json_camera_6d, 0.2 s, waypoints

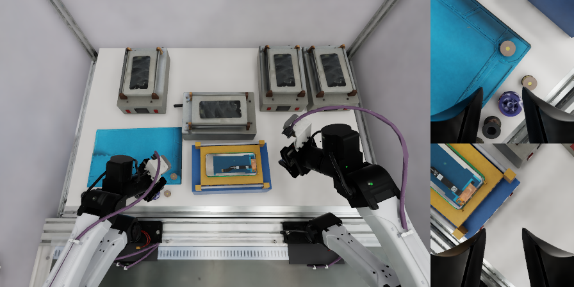R 211 37 677, -49 -24 84, 72 -66 23, 45. L -198 129 782, 48 -13 87, 64 72 -25, 47. Camera 844, 0 -34 -94
{"right": {"position": [0.211, 0.037, 0.677], "rotation": [-0.500, -0.713, -0.492, 0.715, -0.660, 0.230], "gripper": 0.045}, "left": {"position": [-0.198, 0.129, 0.782], "rotation": [0.595, -0.678, -0.432, 0.644, 0.724, -0.248], "gripper": 0.047}}

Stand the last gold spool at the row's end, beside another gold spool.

{"right": {"position": [0.211, 0.037, 0.677], "rotation": [-0.500, -0.713, -0.492, 0.715, -0.660, 0.230], "gripper": 0.046}, "left": {"position": [-0.179, 0.115, 0.781], "rotation": [0.543, -0.664, -0.514, 0.646, 0.722, -0.249], "gripper": 0.047}}
